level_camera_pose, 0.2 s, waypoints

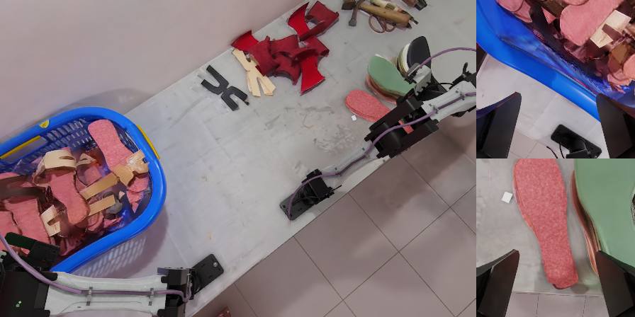R 528 944 487, -42 71 57, 73 -11 67, 87. L -443 753 -15, -58 79 22, 36 0 93, 87. Camera 1074, 0 95 31, 100 0 0
R632736372458571557573489567087 L389688246442579522536500593087

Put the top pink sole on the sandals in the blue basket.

R632745373453565559571489569087 L388686242437574524535500594087
